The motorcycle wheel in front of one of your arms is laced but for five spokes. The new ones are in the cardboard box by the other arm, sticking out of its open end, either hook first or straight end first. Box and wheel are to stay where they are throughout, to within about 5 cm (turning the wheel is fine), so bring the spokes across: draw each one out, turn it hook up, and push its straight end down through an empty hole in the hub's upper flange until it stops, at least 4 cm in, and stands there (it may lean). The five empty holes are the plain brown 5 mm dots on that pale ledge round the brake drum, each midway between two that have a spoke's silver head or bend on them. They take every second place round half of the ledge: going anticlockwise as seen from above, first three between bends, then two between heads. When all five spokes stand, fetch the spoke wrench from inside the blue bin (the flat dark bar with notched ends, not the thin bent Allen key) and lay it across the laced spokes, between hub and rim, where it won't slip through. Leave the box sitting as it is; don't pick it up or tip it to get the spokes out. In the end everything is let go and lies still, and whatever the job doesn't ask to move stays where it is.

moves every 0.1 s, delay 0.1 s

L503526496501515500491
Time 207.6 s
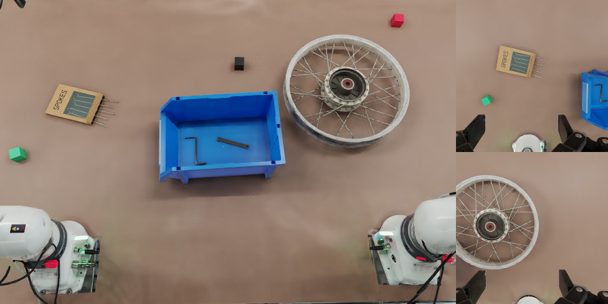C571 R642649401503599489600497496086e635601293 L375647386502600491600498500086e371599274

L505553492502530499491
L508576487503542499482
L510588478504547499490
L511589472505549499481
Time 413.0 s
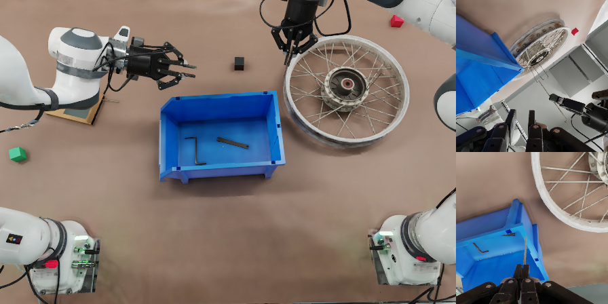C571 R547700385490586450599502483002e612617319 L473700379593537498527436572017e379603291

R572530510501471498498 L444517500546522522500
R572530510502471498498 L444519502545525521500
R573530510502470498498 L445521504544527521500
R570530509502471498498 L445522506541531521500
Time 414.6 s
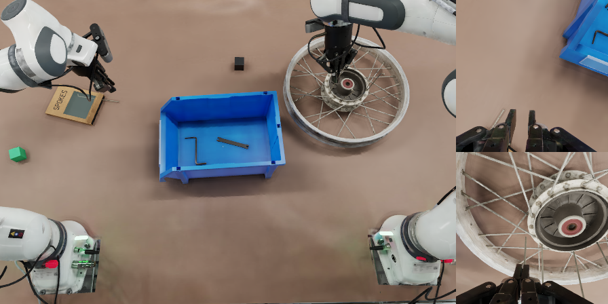C571 R585726388516586451594503535002e617618322 L403732385520598499531493405017e374601287

R504502507503497497498 L467541525511538516500
R504502507503497497498 L474541523509532513500
R504502507503497497498 L479541520507528511500
R502502506503498498498 L487541517505520507500
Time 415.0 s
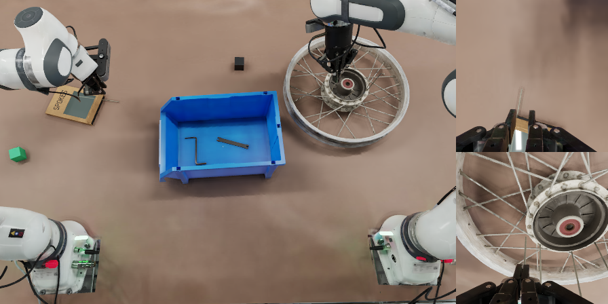C571 R587726388518586452593501536002e617618322 L393743389505600503498503400017e375604295

R500501504 L493541515504515505500
R499501502 L498531513503510503500
L501521512502507501500
L502511511502505500500
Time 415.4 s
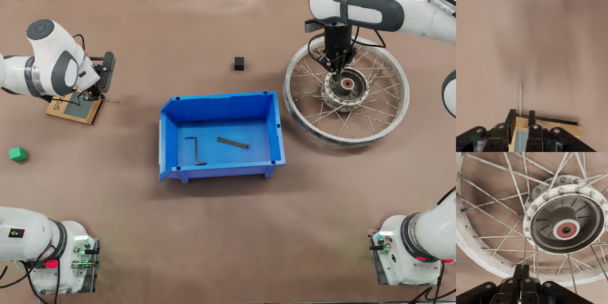C571 R586726389519586453593500538002e617618322 L390752390501600504488504401017e375606301

L503505512502504500500
L503503512502503500500
L503503512502503500500
L503503512502503500500
L503503512502503500500
L503503512502503500500
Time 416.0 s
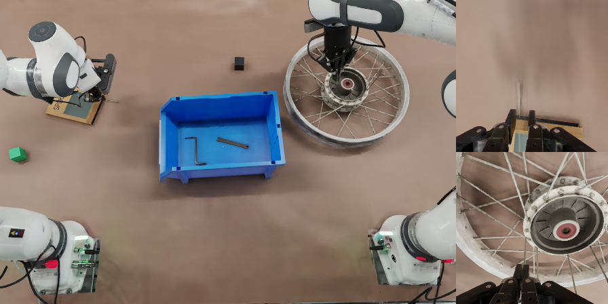C571 R586726389519587454593500538002e617618322 L390753390501600504488504401017e375607302

L503503512502503500500
L503503511502503500500
L503504509
L502505506
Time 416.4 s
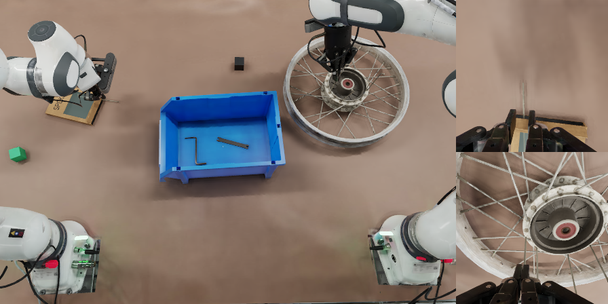C571 R586726389519587454593500537002e617618322 L391752392501600506486506401017e375607303

L502504503
L502503503
L502503502
L502502503
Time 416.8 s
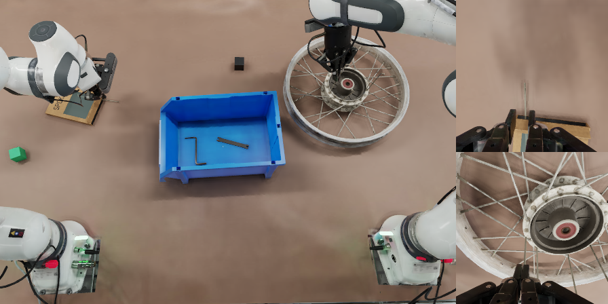C571 R586726389519587454593500537002e617618322 L391753392501600506485507401017e375607304

L502502502
L502502502
L502502502
L502502502
L502502502
L502502502
L502502502
L501502501
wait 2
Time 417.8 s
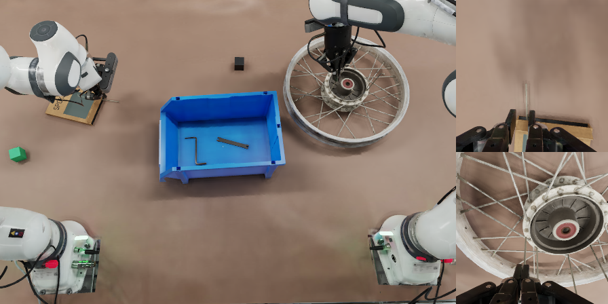C571 R586726389519587454593500537002e617618322 L391753393501600506485507401017e375608304

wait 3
R500503501 L501505500
R500507501 L501511500
R500510502 L501517500
R501511502 L501521500
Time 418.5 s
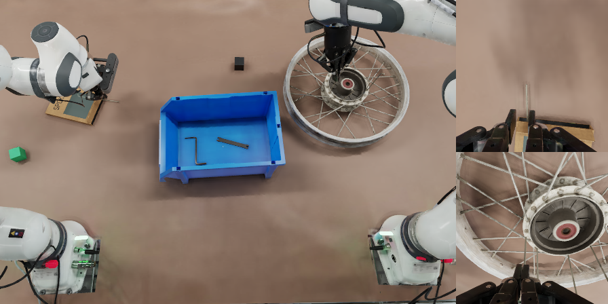C571 R586727389519587454593500537002e617618322 L391755393501600507485507401017e375609306

R501510501 L500522500
R501508501 L500521500
R501506501 L500517501
R501505501 L500513501
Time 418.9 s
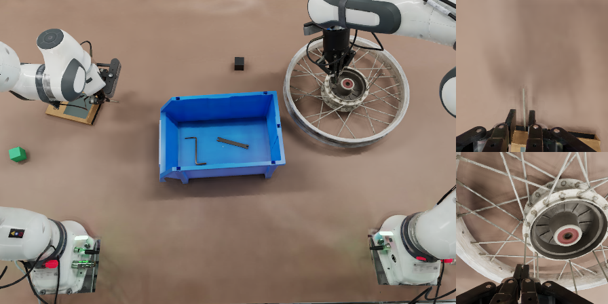C571 R586730389519587454593500537002e617619323 L391762392501600507485507401017e376611310

R501503501 L500507501
R501502501 L500503501
hold
hold
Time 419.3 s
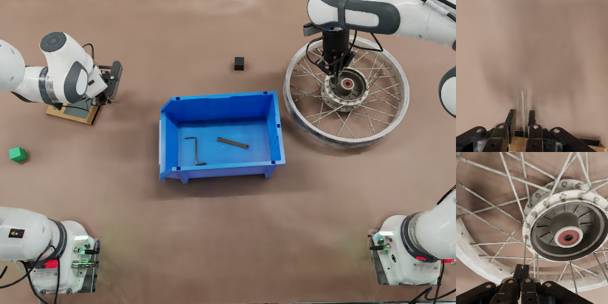C571 R586731390519587454593500537002e617619323 L391763393501600506485507401017e376612312

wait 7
R500501501
R501503500
R501504499
R502504498
R502505497
R502505496
R503505495
R503505495
R503505494
R503504493
R503504493
R504503492
R504503491
R504503491
R504502490
R505502490
R505501489
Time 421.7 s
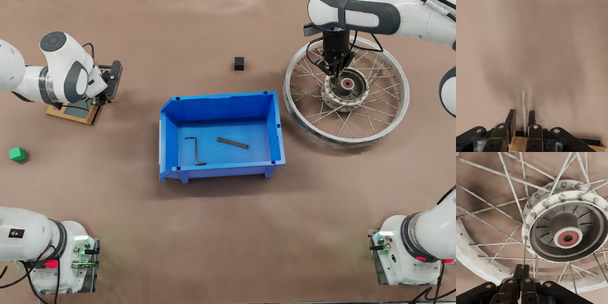C571 R587731390519587454593500537002e617619323 L391763393501600507485507401017e376612312

R505501489
R505501488
R505501488
R505500488
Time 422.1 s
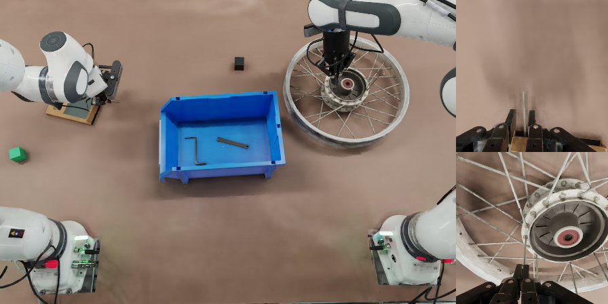C571 R587732389519587454593500537002e617619323 L391763393501600507485507401017e376612312

R505498489
R505496490
R505496490
R505496490
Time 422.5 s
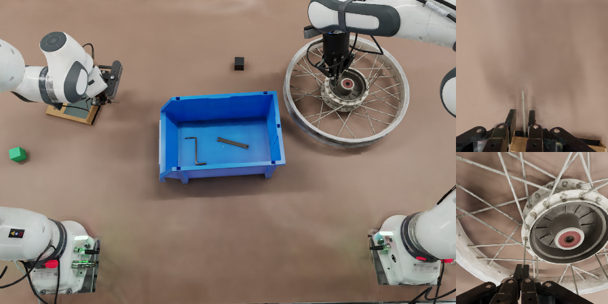C571 R587733389519587454593500537002e617619323 L391764393501600506485507401017e376612312

R500500500
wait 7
R500501500
R500502500
R500504500
R500505500
R500507500
R500509500
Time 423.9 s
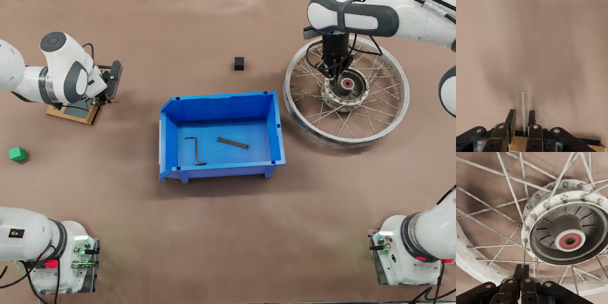C571 R587734389519587454593500537002e617619324 L391764393501600506485507401017e376612312

R500509500
R500510500 L500502500
R500510501 L500504500
R500510501 L500506500
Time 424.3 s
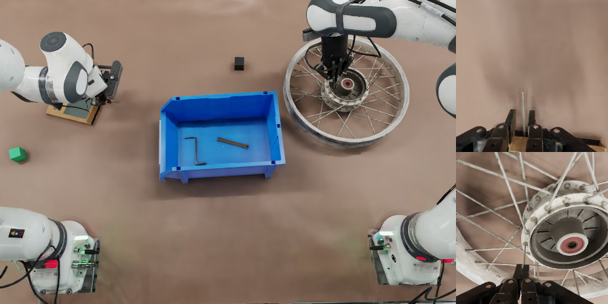C571 R587736389519586453593500537002e617620325 L391764393501600506485506401017e376612312

R501510501 L500507500
R501510501 L501508501
R501509500 L501508502
R500510500 L501508503
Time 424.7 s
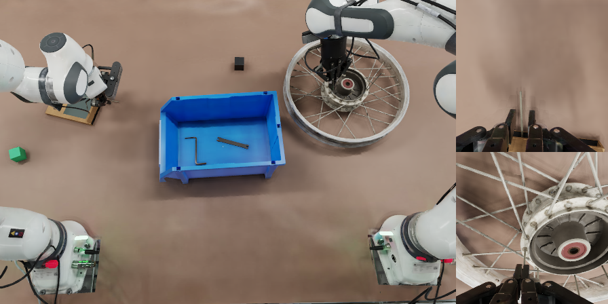C571 R587739389519586453593500537002e616622326 L391764392501600506485506401017e376612312

R500510500 L501509503
R500510500 L501509504
R500507500 L501510504
R500504500 L501511504
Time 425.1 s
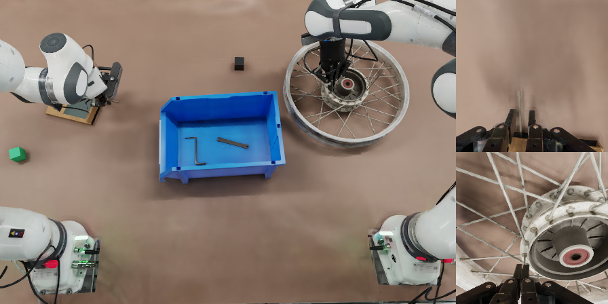C571 R587742389519586453593500537002e616622327 L391764391501600506485506401017e376612312

L501511504
L501511505
L502512505
L502512505
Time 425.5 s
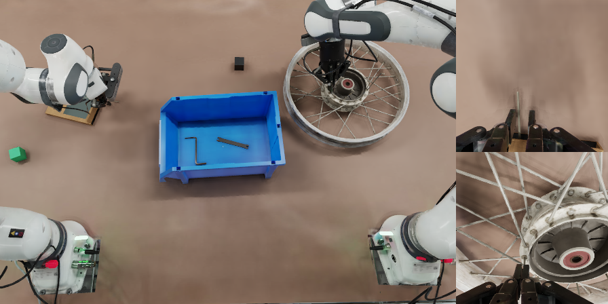C571 R587742389519586453593500537002e616623327 L391765391501600505485505401017e376613313

L502512504
R501500498 L502512504
R501500498 L501512504
R501499498 L501512504
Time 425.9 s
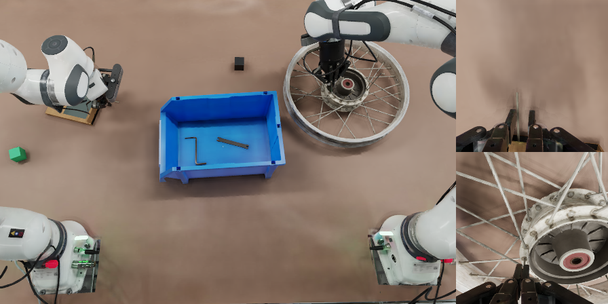C571 R587743389519586453593500537002e616623327 L391766391501600505485506401017e376613313

R501498498 L501512503
R501498498 L501512503
R501498498 L501511503
R501498498 L502511503
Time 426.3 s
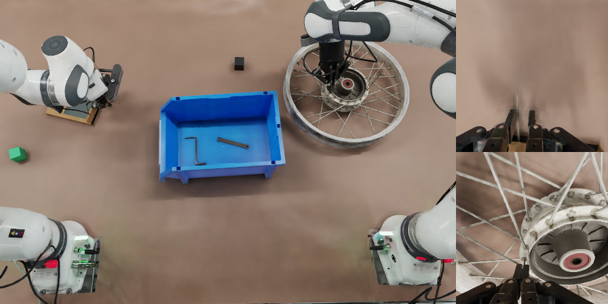C571 R587743389519586453593500537002e616623327 L391766391501600506485506401017e376613313

R501498498 L501511503
R501498498 L501511503
R501498498 L501511503
R501498499 L501511503
R500498499 L501511503
R500498499 L502511503
R500500500 L500500500
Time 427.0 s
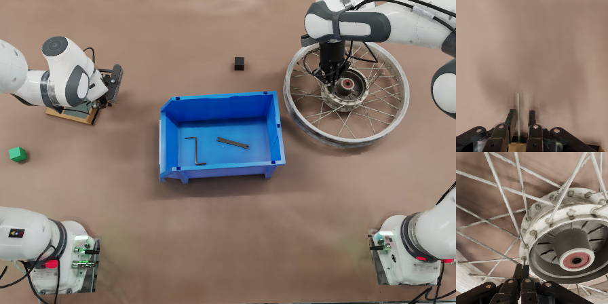C571 R587743389519587454593500537002e616622326 L391767391501600506485506401017e376613314

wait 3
R500501500 L500500502
R500503500 L501500503
R500504500 L501500503
R500505500 L501500503
R500504500500500500524 L501500503500500500484
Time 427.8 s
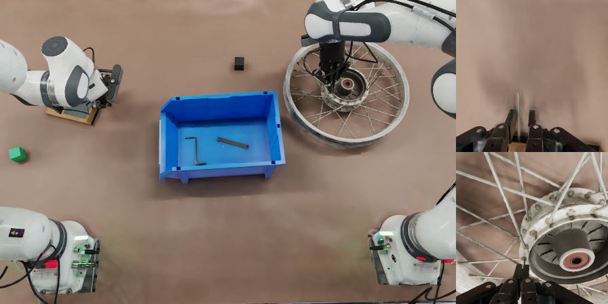C571 R587743389519587454593500537002e616622326 L391767391501600506485506401016e376613314

R500504500500500500524 L501500503500500500484
R500504500500500500524 L501500503500500500484
R500503501500500500510 L501500503
R499502501 L501499503
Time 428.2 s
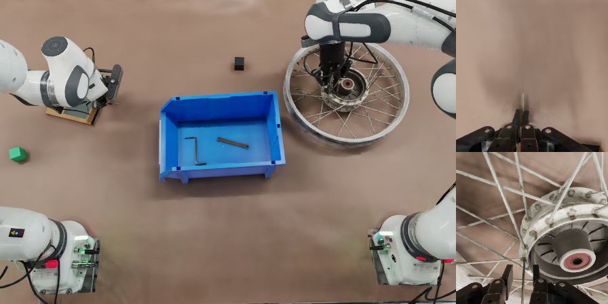C571 R587743389519587454593500537026e616622326 L391767391501600506485506401002e376614314

R499501502 L501499504
R499501502 L501499504
R499501502 L501499504
R499501502 L501499504
R499501502 L501499504
R499501502 L501499503
R499501501 L502499502
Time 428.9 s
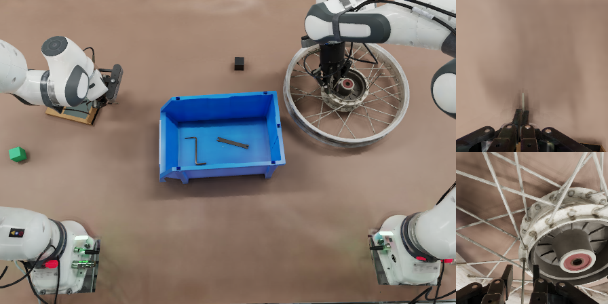C571 R587744389519587454593500537026e616622326 L391766392501600507485507401002e376614314

L503498500
L505499499499500499499
L508499498
L509499498
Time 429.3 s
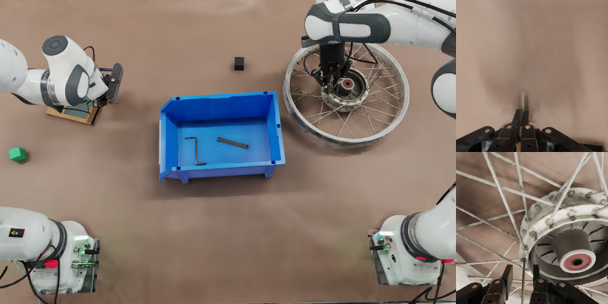C571 R587744389519587454593500537026e616622326 L392766392501600507485507401002e376614314

L510499497
L507500498
L505500498
L503500498
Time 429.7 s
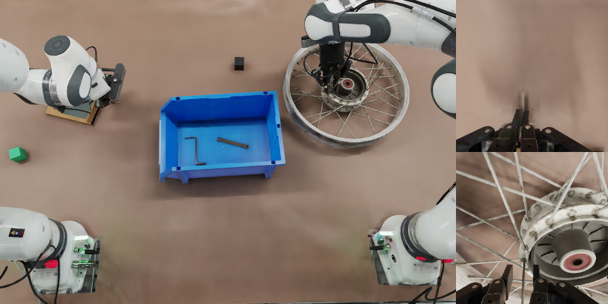C571 R587744389519587454593500537026e616622326 L394766392502600507485507401002e376614314

L503500498
L503500498
L503500498
L503500498
L502500498
L502500499
L502500499
L502500499
L502500499
L502500498
L502500499
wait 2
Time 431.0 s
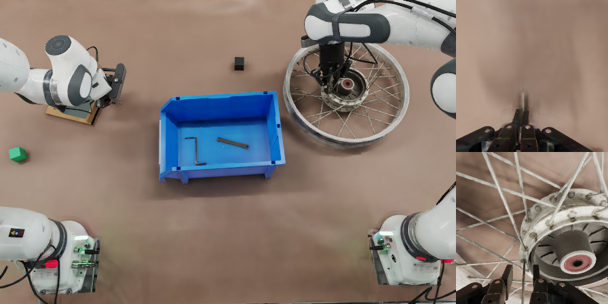C571 R587744389519587454593500537026e616623327 L394766392502600506485506401002e377614314

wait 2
L502500499500500499499
L505499499
R497491507 L511499498
R495483513 L517499497
R493471517 L523499496500499498499
R493464518 L526499495
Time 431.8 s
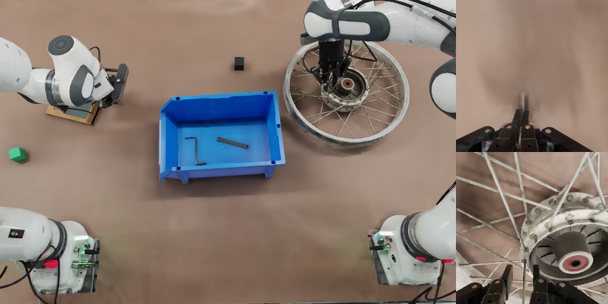C571 R586740392519587455593499537026e616623327 L398766391502600506484506401002e378614314

R494453515 L527499495
R495446512 L526500496
R495440508 L527500495
R494435505 L528500495500500498499
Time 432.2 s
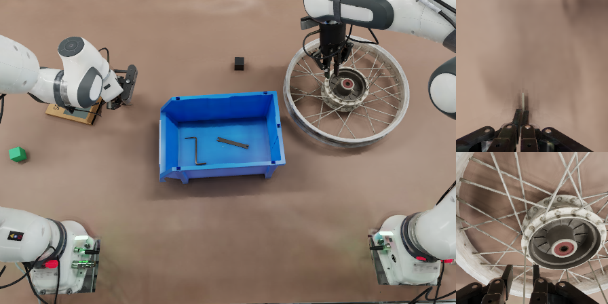C571 R584727397519587454593499537026e615623327 L406766389503600506485506401002e380614313

R480439500 L529500494
R467446496 L529500494
R452457492499505501500 L529499494
R442467490499510502500 L529499494
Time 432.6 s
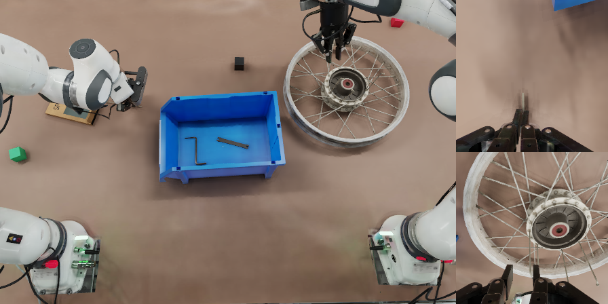C571 R578710398521587455593497537026e614622326 L415766387504600505485506401002e383614313

R440474491498519503500 L529499494
R442478494497525503500 L528500494
R446479497497530504500 L519484496499496498499
R447479499497531504500 L510468499498491496499
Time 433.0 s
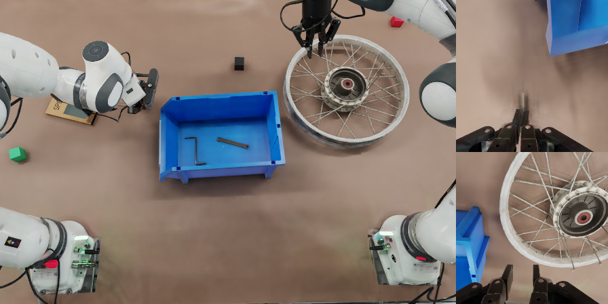C571 R561702395510588453599496515026e610624326 L425765385505600505486506401002e386613311

R447477499497532504500 L502447501495479491499
R446476497497532503500 L498428500492468486499
R445475497498531503500 L496417497490460482499
R444476498499531503500 L496414495488455480499
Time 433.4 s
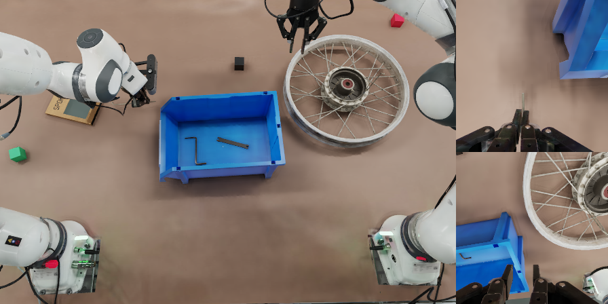C571 R546696394494587451598497482026e609626327 L428751387517599500515497401002e383609305

R445476499500531503500 L501419493486453480499
R446475498500532504500 L506426492484453480499
R452475494500528504500 L513435492482454479499
R458476490499525503500 L518441493480454479499
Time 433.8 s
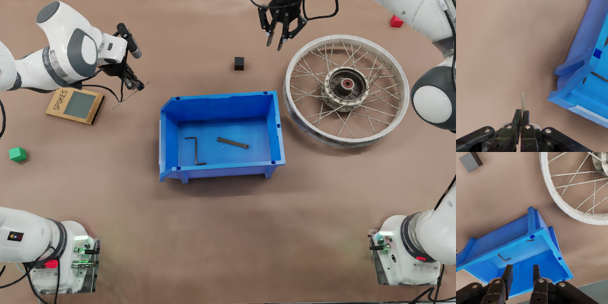C571 R528691395478588457588498453026e607625325 L431728386539592498557474422002e378603292

R468482483499519503500 L522447495477456478499
R473486479499514503500 L525450496475457478499
R485491481499509503500 L530455497472459478499
R494494485499505503500 L533458498470460479499
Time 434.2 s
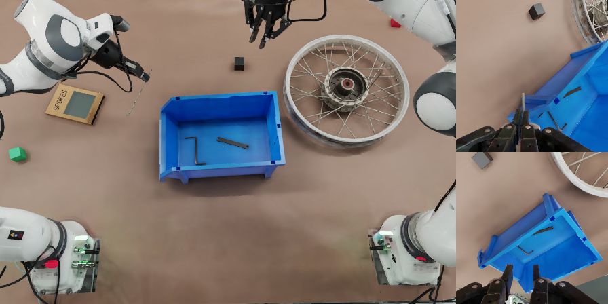C571 R518687392472588461580499440026e606622322 L441714384561580497574443464002e377601286

R500495490498503503500 L538462498468462479499
R502495493498503503500 L542465499466463478499
R502495495498503503500 L549470498463466478499
R502495495499503503500 L553474497461469479499
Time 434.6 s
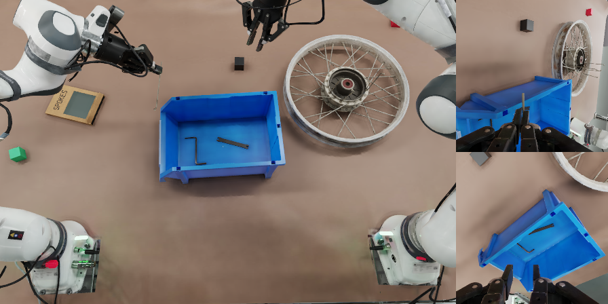C571 R518687391472588461580498439026e606621321 L455703384579562498561423516002e377601285

R502495495499502503500 L558480499459472479499
R501495494499502503500 L562485502458474479499
R501494494499502503500 L565490504456477479499
R501494494499502503500 L567494505454479478499
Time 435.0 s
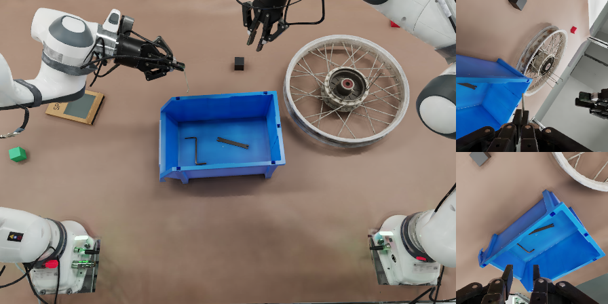C571 R518687391472588461579498439026e606621321 L477695381593538499528433568002e380603290

R501494494499502503500 L569497506453483478499
R501494494499502503500 L571499506452485478499
R501494494499502503500 L567501507455488480499
R502496495499502503500 L563503508458490481499
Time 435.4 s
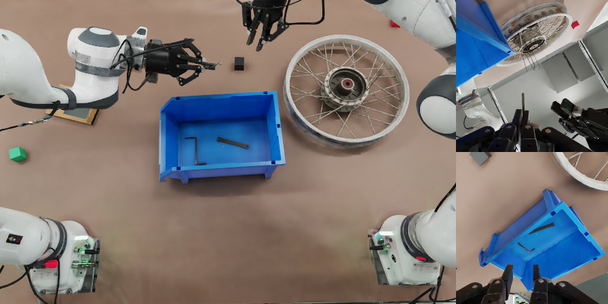C571 R518686390471587461579499438026e606620320 L499693379599515499505470595002e385607300

R503498496 L551503509465493485499
R503500497 L541503510471495487499
R502501498 L524503511482496492499
R501502499 L511502512491496496499
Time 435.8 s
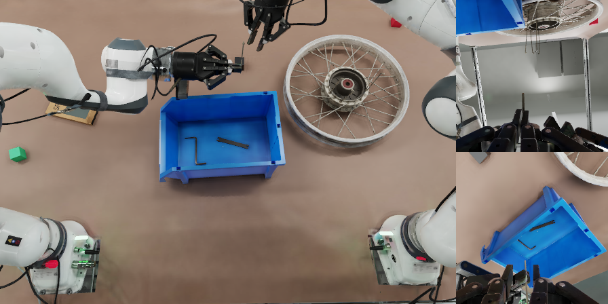C571 R518685389470587461578499437026e607619319 L512693379600502500500497600002e389612308

R501502499 L502502511496497499499
L498500508498497500499
L497500507
L496501506
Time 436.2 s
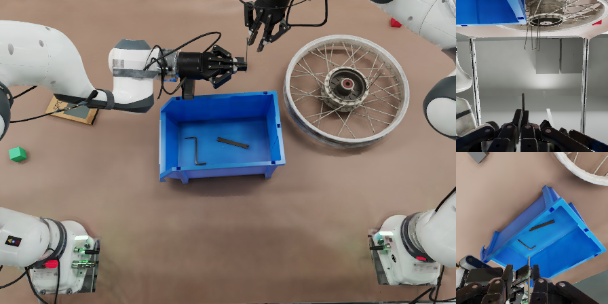C571 R519686389469587461578499437026e607619319 L513693381600501500500500600002e390614311

L496501505
L496501505
L496501505
L496501505
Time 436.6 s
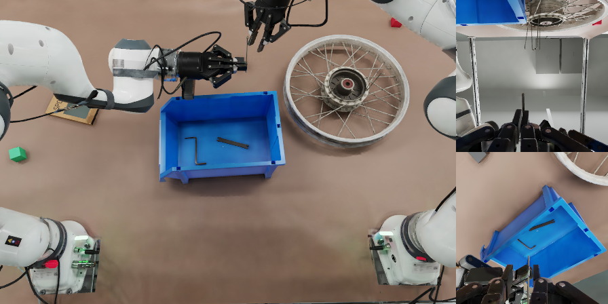C571 R519686389469587461578500437026e608619318 L513693381600501500500500600002e390614311

L496501505
L496502505
L496502504
L496503503
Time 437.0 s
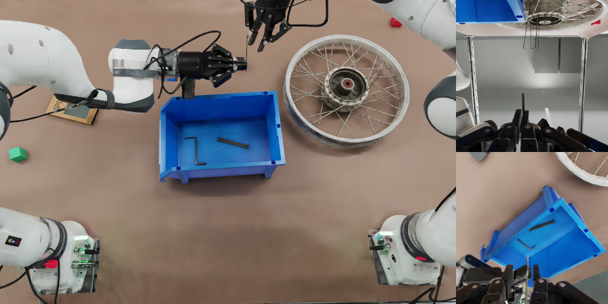C571 R519686389469587461578500438026e608619318 L513693381600500502498501600002e390614311

L497503502
L497503502
L497503502
L497503502
L497503502
L497502501
L498502500
hold
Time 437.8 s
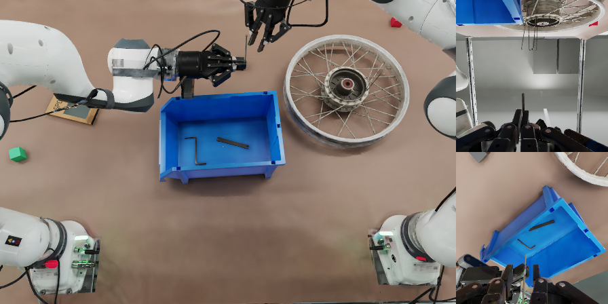C571 R519686389469587461578500438026e608619318 L512693382600501502498501600002e389614311

hold
L499500498
L499500498
R493500494 L499500498
R487500487 L499500498
R483500482 L499500498
R482500479 L499500498
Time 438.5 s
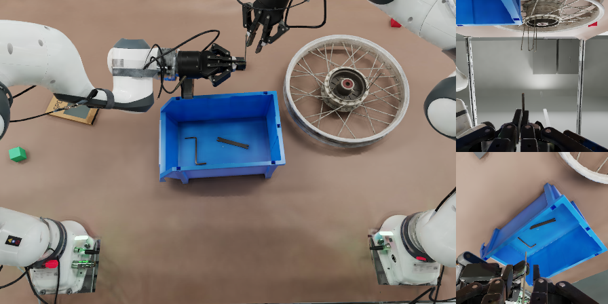C571 R516686387468586460579501439026e607618318 L512693382600501503497501600002e389614311

R485499481
R489499484
R494499489500502498500
R498499494500503498500
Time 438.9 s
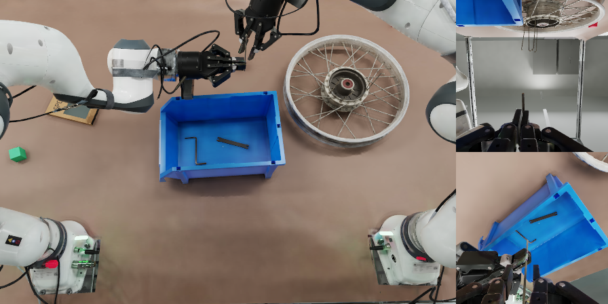C571 R512686382469586460580501440026e607617316 L512694382600501503497501600002e389614311

R500499497499503498474
R500500498499503498474
R500500499499502498475
R500500499500502499492
